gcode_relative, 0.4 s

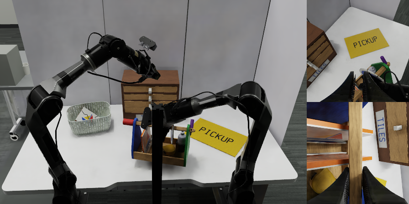R 241 -33 181, 65 15 -74, 75 -18 63, 15. L 236 -14 418, 40 -62 -67, -86 -51 -4, 9. Camera -657 28 870, 84 -3 -54, -4 -100 0

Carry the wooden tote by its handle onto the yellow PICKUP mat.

T1 G91 G1 X26.1 Y-37.6 Z3.6 A-1.0 B-1.8 C-3.2 S0.0
T2 G91 G1 X0.0 Y0.0 Z0.0 A0.0 B0.0 C0.0 S8.5
